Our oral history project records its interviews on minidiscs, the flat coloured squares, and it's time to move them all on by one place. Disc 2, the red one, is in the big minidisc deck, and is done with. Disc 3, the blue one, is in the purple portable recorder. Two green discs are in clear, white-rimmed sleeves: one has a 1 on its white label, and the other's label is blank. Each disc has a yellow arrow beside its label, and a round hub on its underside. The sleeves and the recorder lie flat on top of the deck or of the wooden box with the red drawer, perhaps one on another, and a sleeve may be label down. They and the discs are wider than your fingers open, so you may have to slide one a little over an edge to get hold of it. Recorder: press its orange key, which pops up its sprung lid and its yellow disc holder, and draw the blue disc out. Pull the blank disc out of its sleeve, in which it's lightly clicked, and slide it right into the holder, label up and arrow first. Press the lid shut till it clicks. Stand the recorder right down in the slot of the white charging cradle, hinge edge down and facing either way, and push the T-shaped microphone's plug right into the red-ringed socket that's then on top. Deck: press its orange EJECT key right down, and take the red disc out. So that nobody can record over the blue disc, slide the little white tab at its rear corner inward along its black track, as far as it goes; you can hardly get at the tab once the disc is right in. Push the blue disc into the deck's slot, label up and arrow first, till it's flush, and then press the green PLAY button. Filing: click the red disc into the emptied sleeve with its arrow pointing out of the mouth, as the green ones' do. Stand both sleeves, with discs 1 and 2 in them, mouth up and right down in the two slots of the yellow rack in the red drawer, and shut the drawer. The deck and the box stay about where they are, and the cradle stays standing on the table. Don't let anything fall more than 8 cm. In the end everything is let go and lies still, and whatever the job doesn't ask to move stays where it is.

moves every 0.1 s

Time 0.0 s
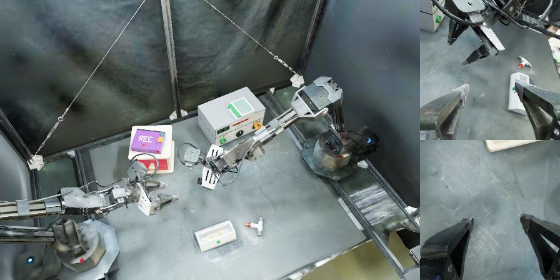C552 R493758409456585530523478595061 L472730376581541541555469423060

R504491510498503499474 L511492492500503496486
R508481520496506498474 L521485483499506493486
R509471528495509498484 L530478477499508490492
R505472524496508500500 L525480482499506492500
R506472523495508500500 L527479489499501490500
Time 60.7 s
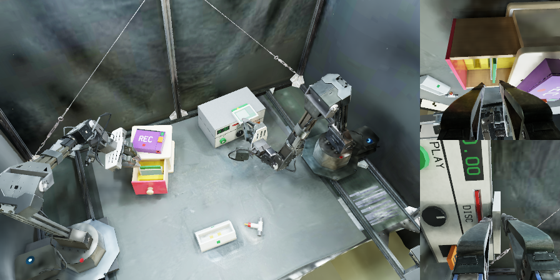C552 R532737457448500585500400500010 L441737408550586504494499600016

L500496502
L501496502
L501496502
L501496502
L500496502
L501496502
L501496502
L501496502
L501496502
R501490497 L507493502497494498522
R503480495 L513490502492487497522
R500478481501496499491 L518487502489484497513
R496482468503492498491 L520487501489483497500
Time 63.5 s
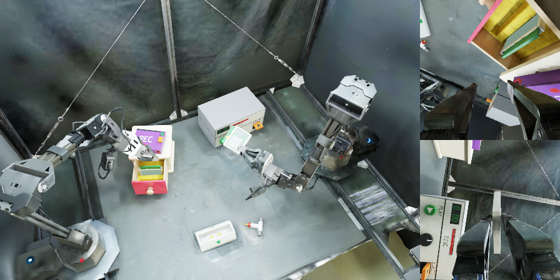C552 R525724413416497555488404476010 L455729409557582501441540571038

R489496454505487496491 L513493501491490498500
R492499466503491497491 L510494501494494498500
R495500481501495499491 L511493501492491498500
R496501491 L514493501488487498500
R497502494 L517491501486484497500
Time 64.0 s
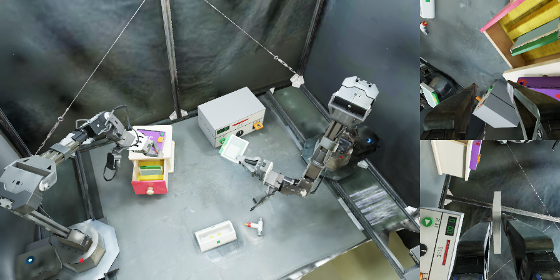C552 R523723405412498547488405472010 L459728410559581499431550553038

R497501494 L517491500486484497500
R498501495 L517491500486484497500
R498501495 L517491501485484498500
R498501495 L517491501485484498500
R498501495 L517491500485484497500
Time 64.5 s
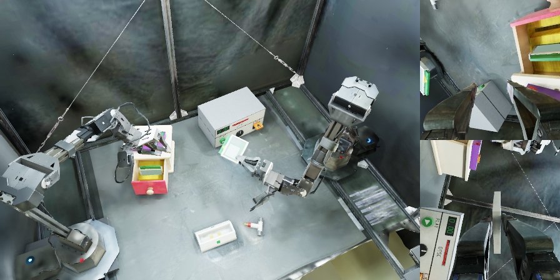C552 R523723404412498547488405472010 L464726410561579497423560520038

R498501495 L517491500485485497500
R498502496 L517491500484484498500
R499501496 L517491500484485498500
L517491499485485498500
L517492500485485498500
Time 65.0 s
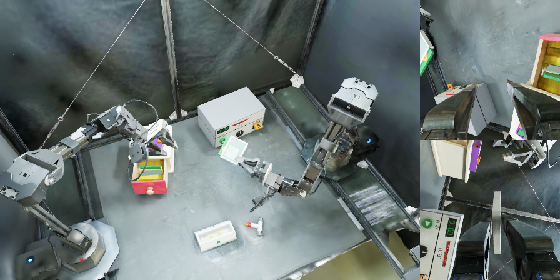C552 R522723404412498547488405472010 L469724410563577495423563488038

L517491499484485498500
L517491500484485498500
L517491500484485498500
L517491500484485498500
L517491499484485498500
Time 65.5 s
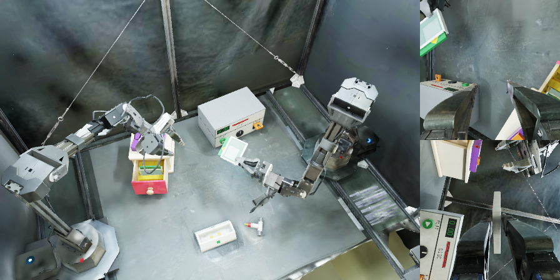C552 R522723403411498546488405472010 L475722410566575492432555452038

L516491499484485499500
L517492498483486499500
L517491499484486499500
L516491499484486499500
L517490499484486499500
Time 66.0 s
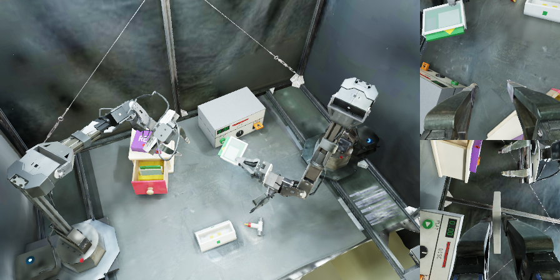C552 R522723403411498546488405472010 L480721410568573489447538424038

L517490500484486499500
L517491499483486499500
L516491499483486499500
L516491499483487499500
L517491499484487499500
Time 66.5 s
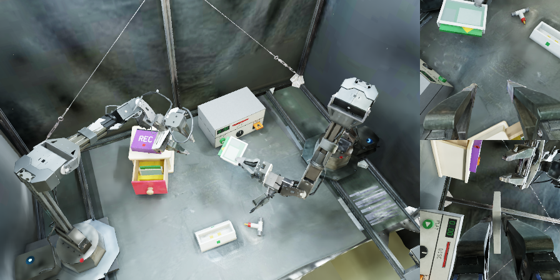C552 R522723403411498546488405472010 L485720410570570486467514407038

L517491500484487500500
L517490500484487500500
L517490500484487500500
L516491500483487499500
L516491500483487500500
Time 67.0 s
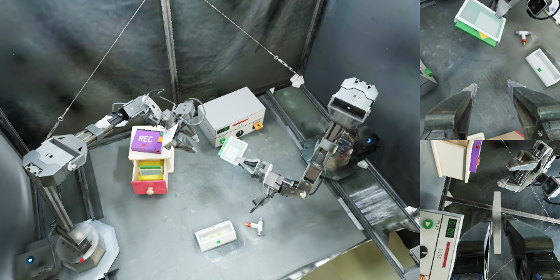C552 R522723403411498546488405472010 L491719411572568483489487401038

L516491500483487500500
L516490501484487500500
L516491501484487500500
L516491501484487500500
L516492501484488500500
